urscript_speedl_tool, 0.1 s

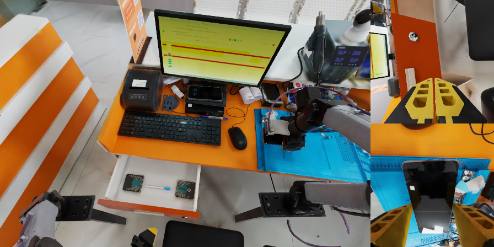R 388 638 328, 0 98 18, 10 -17 98, 70. L -108 781 7, 52 45 72, -15 88 -44, 0. Camera 707, 1 86 52, 100 -1 0

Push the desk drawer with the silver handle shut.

speedl(in_tool([0.002, -0.015, 0.086, 0.16, 0.03, 0.01]), a=5) # right
rq_move(100) # right
speedl(in_tool([-0.032, 0.005, 0.084, 0.08, -0.25, 0.02]), a=5) # left
rq_move(255) # left
